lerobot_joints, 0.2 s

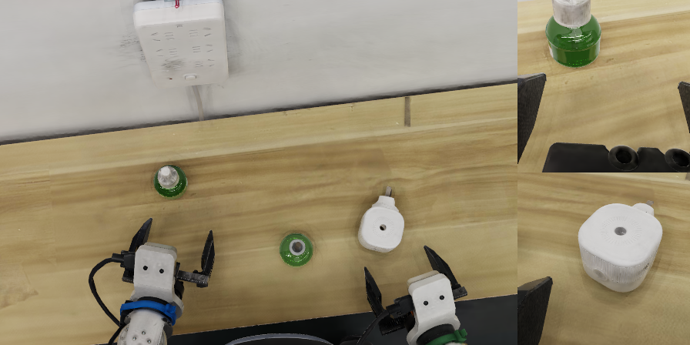R joints 15 -20 11 13 15 -20 11, 201 -175 48, 87 24 -43, 27 -96 -1, 79. L joints 2 10 -11 13 -4 -6 -4, 262 107 46, 86 -24 -45, -26 -96 0, 76. Camera 105 13 1043, 23 -1 -97, -6 -100 0
{"right_j1.pos": 14.5, "right_j2.pos": -20.2, "right_j3.pos": 11.0, "right_j4.pos": 13.3, "right_j5.pos": 14.8, "right_j6.pos": -20.1, "right_j7.pos": 11.3, "right_grip.pos": 97, "left_j1.pos": 1.6, "left_j2.pos": 10.5, "left_j3.pos": -11.4, "left_j4.pos": 12.9, "left_j5.pos": -4.4, "left_j6.pos": -5.7, "left_j7.pos": -3.8, "left_grip.pos": 93}

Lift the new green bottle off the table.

{"right_j1.pos": 14.5, "right_j2.pos": -20.2, "right_j3.pos": 11.0, "right_j4.pos": 13.3, "right_j5.pos": 14.8, "right_j6.pos": -20.1, "right_j7.pos": 11.3, "right_grip.pos": 99, "left_j1.pos": 0.8, "left_j2.pos": 10.9, "left_j3.pos": -9.6, "left_j4.pos": 13.2, "left_j5.pos": -5.4, "left_j6.pos": -4.9, "left_j7.pos": -3.2, "left_grip.pos": 95}
